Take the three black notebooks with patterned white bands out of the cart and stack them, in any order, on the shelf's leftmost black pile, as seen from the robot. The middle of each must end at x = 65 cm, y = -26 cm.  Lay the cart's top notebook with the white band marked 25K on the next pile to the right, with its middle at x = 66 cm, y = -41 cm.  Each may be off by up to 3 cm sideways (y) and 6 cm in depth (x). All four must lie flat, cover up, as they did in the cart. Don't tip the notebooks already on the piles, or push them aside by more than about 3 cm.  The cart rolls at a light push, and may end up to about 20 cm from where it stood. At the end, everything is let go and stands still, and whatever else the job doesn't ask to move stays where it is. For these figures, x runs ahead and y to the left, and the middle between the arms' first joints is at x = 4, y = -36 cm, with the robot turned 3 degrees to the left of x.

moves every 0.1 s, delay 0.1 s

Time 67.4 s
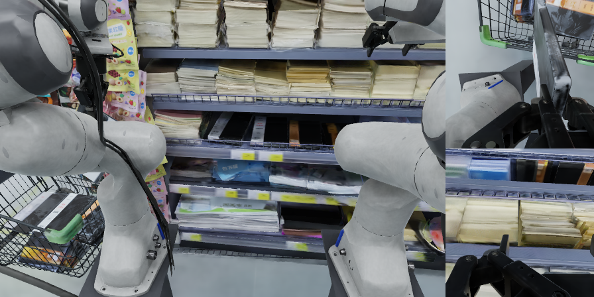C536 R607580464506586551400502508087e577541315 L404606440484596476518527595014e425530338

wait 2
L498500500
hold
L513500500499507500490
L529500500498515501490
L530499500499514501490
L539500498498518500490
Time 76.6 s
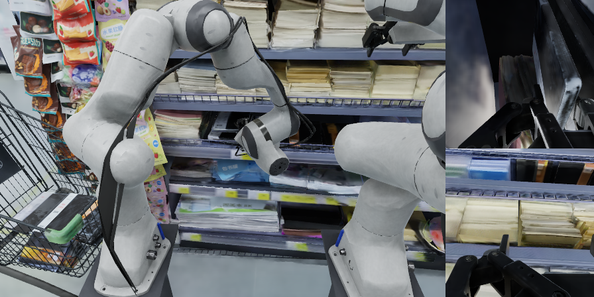C536 R607580464506586551400502508087e577541315 L505663516466515593497598483028e479545433

L501507497
L501507497
L501507497
L501507497
L501507497
L501507497
L501511497494501501500
L501514497489501502500
L500516495485501503500
L500517492484501503500
L498514485487501503500
L497512479490501502500
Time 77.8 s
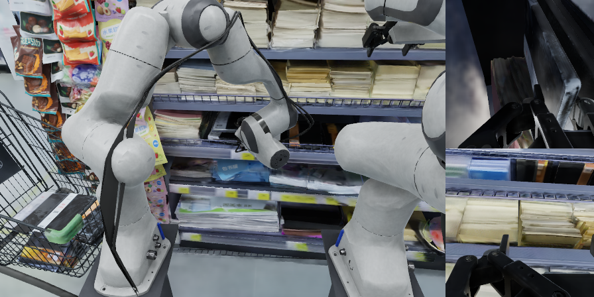C536 R607580464506586551400502508087e577541315 L505665517465525590496596472028e477543433

L496508471493502502500
L496505464494502502500
L495502457496503502500
L494496453497502502500
L482494453500499502500
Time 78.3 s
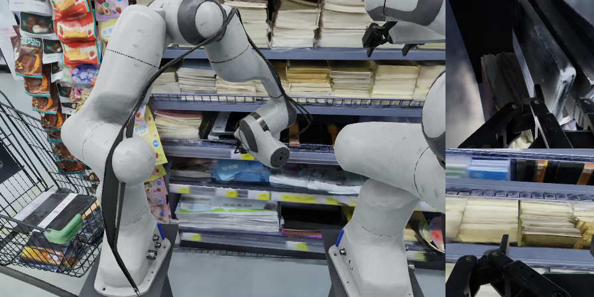C536 R607580464506586551400502508087e577541315 L503666510464529589495594467028e476541432

L470492456504495501500
L462485466509493500500
L468477478511494501500
L470472482513493501500
L470469482514493502500
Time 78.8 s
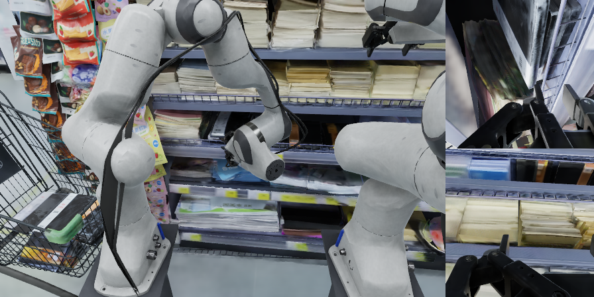C536 R607580464506586551400502508087e577541315 L489670497454529584498594466028e476540430

L467469480516492502500
L475471483514494502500
L474471483514495503500
L472471482515494504500
L467471480516493505500
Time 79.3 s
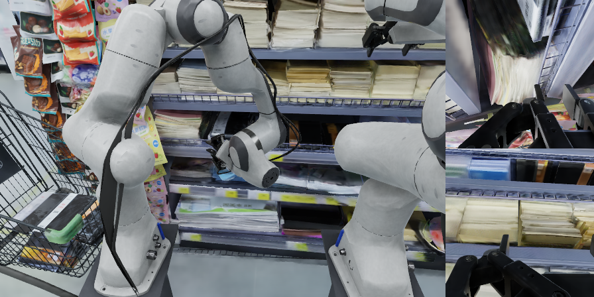C536 R607580464506586551400502508087e577541315 L475667490442520579499597475028e477540430

L475474484514495504500
L475473484515495505500
L473471483515495505500
L469469481516494506500
L476471485515496506500
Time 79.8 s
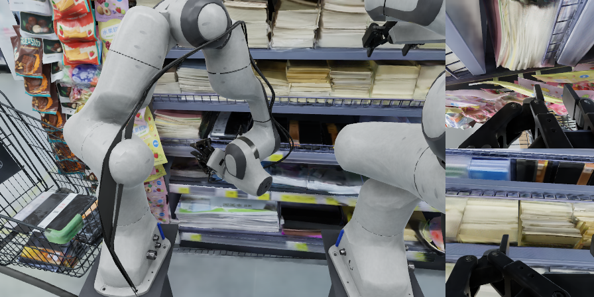C536 R607580464506586551400502508087e577541315 L461664482431509572497599486028e479542430

L475470486516497506532
L474468486517497507532
L470466484518496507528
L477468487515498507519
L477466489516499507509
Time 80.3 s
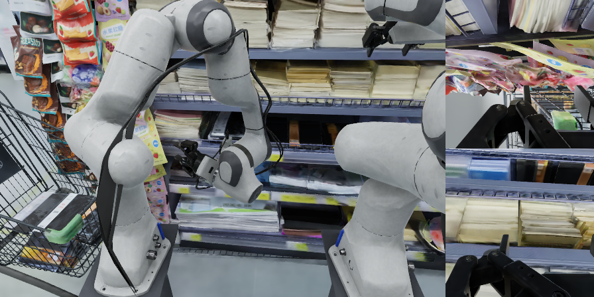C536 R607580464506586551400502508087e577541315 L447660475423495564492600498060e481545432

L475462490518500507500
L471459490520500508500
L478463493517501507500
L470457494521502508500
L461449494525502508500
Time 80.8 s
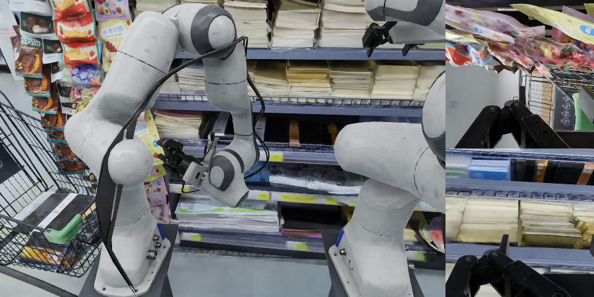C536 R607580464506586551400502508087e577541315 L433652470420480556485598513061e481547434

L451440495529504509500
L446436496530505509500
L446434495530507509500
L447434494530507508500
L449435492529508507500
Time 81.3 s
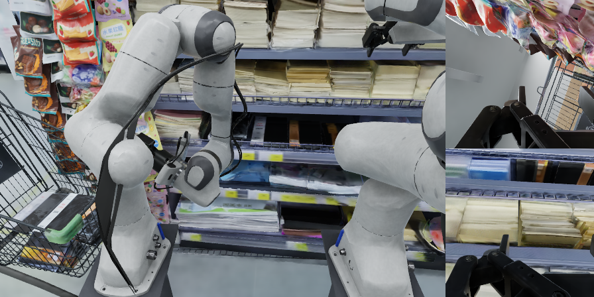C536 R607580464506586551400502508087e577541315 L409635466422456544476586544060e479549437

L449436490527508507500
L451437484525507506500
L452437479524505506500
L456439471523503505500
L459440465523501505500
